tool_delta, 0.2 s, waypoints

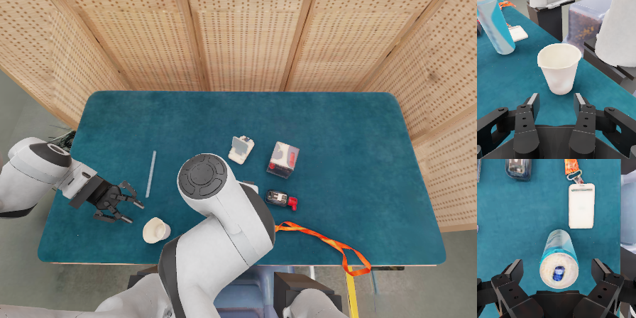R -49 597 84, 1 100 0, -11 0 -99, 84. L -343 680 83, 68 59 -43, -57 5 -82, 43. Camera 761, -1 93 37, 100 1 0

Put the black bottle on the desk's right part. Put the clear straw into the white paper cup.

R577471481500499511501 L487454470476461541500
